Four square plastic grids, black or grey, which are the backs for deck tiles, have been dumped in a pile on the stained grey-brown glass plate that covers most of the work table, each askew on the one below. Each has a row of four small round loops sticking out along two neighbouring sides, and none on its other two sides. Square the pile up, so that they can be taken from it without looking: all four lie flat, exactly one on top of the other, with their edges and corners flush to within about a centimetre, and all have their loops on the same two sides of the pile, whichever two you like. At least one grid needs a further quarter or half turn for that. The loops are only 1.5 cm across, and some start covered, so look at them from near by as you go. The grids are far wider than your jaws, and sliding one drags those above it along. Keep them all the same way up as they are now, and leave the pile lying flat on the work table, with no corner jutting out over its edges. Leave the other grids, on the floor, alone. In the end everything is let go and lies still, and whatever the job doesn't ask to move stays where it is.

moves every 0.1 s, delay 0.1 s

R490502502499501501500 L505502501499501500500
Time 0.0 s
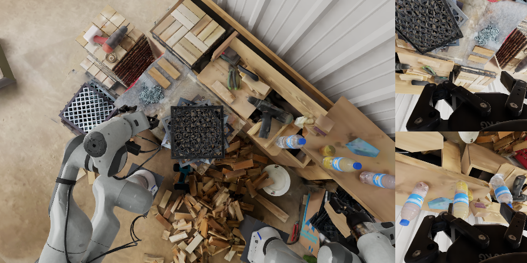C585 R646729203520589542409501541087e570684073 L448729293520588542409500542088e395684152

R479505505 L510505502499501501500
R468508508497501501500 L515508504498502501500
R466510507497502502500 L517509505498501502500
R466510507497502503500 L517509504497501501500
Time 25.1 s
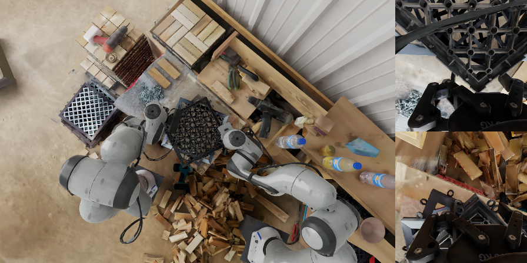C585 R541818264500600500467499405082e607687191 L453817293500600500468500405082e432660230

R496500488500507500500 L504501513499507500500
R494499485500509500500 L506501516499509500500
R491499481500512500500 L509501522500512500500
R489499480501514500500 L512501523500514500500
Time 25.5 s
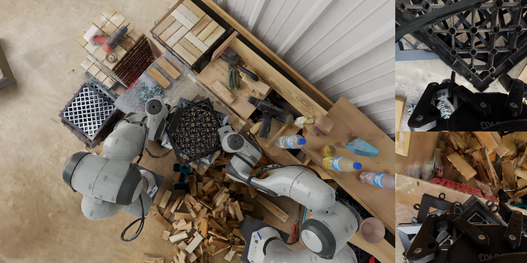C585 R539818259500600499457499410082e605685189 L455817298500600499457499410082e434661233

R487500479501515500500 L514501523500515500500
R485500479500515501500 L515500523500515499500
R484500481500515501500 L516500522500514499500
R484499483500514501500e484491492 L516501521499514500500
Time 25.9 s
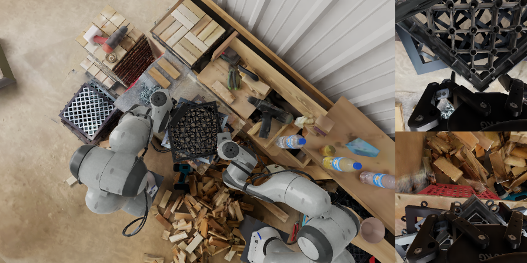C585 R534818251500600499438499422082e601681187 L460817307500600500438500421082e437663238

R483499483501514500500 L518501520499515500500
R481499484501515500500 L519501519500515500500
R480500485501515500500 L520501518500515499500
R481500487500515501500 L520501517500515500500
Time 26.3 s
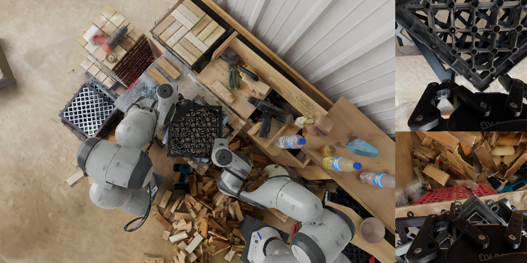C585 R526818244500600500422500437082e595679184 L468817315500600500422500437082e440666243

R480499488500515501500 L521501516499514500500
R480499489500514500500 L521501513500513500500
R487500494500508500500 L514501508500509500500
R489500497500507500500 L511501506500507500500
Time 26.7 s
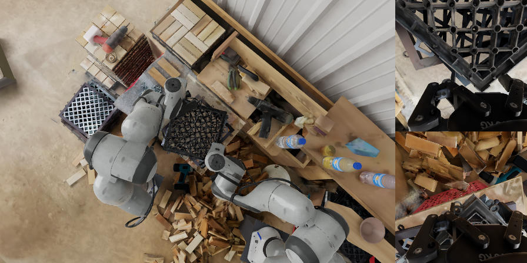C585 R519818239500600499411500454082e590678183 L476817321500600500412500453082e443669247

R490499498500508500500 L511501505499508500500
R490500497501506500500 L511500506500506500500
R491500497500504500500 L508501504500504500500
R494500500500504501500 L506501503500504500500
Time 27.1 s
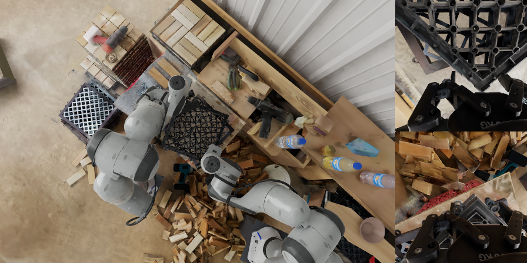C585 R515818238500600500408500462082e588679183 L479817323500600499408500462082e444670248

R496500500500503501500 L506501503500503500500
R497500500 L503501501
hold
R502500499500499500500 L498500501500499500500
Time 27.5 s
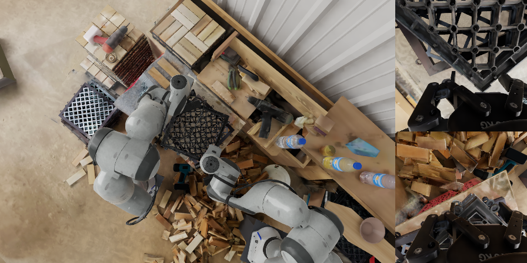C585 R514818237500600499406500465082e587679183 L481817324500600500407500465082e444671249

R504500497 L496500502500498500500
R505500497500498500500 L495500503
R506498497501498500500 L495500502500498499500
R507498498500497500500 L494499502500497499500
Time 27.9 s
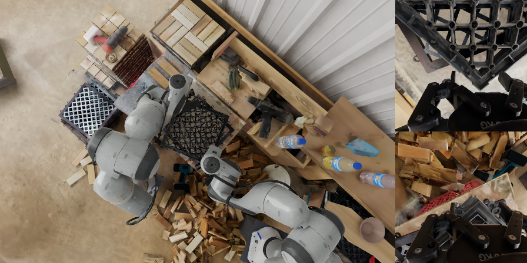C585 R515818237500600499407500463082e587678183 L479817325500600500407500462082e444671249

R505498498 L496499502
R502499499
hold
hold
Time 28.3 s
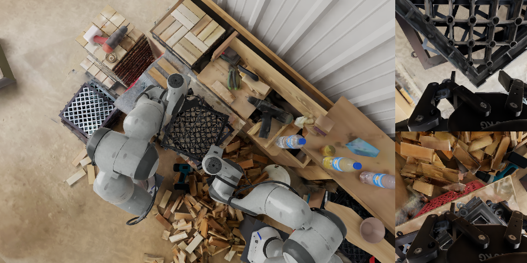C585 R516818237500600500408500461082e588677182 L478817325500600500408500460082e443670249

hold
hold
R500504498500501500500 L501505500500501500500
R498509497500502500500 L502509500500502500500
R498510498 L502510500
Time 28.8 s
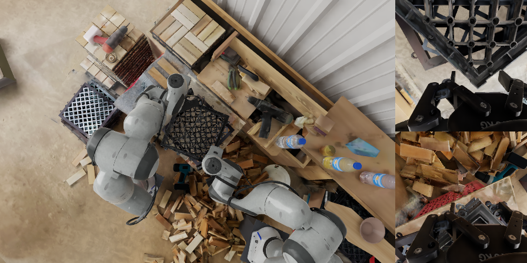C585 R516819236500600499408500462082e588678182 L478818325501600499408500461082e444671250

R498507501 L502507501
R499502506 L502502498
R497501508 L503501495
R497501507 L504501493
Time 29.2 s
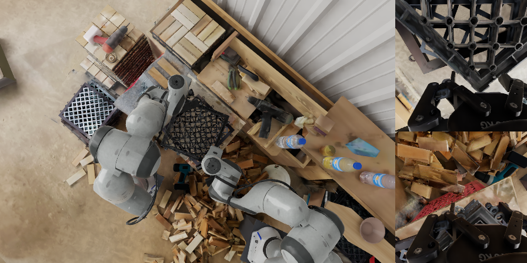C585 R516821236500600499407500463082e587679184 L479820325500600499408500462082e445672251

R497501506 L503500494
R502500505501498500500 L499499496500498500500
R506501504501496500500 L495500497500496500500
R512501506500493500500 L490500495500493500500
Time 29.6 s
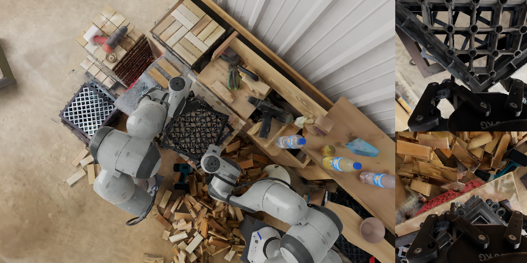C585 R515821238500600500408500461082e587680185 L479820323500600499408500460082e445671250

R515500507500491500500 L488500494500491500500
R519499510500489500500 L484500490500489500500
R521500512500487500500 L483500487500487501500
R522500514500486501500 L483500485500487501500
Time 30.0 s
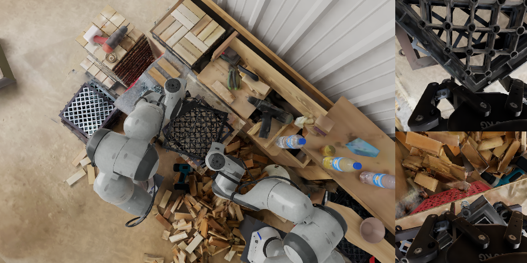C585 R522821241500600499415500448082e591680185 L474820321501600500415500447082e443670248

R521500516500486501500 L484500485500487500500
R519500516501487501500 L485501484500486500500
R518500518501487500500 L484501483500486500500
R516500518500486500500 L487500481499487500500
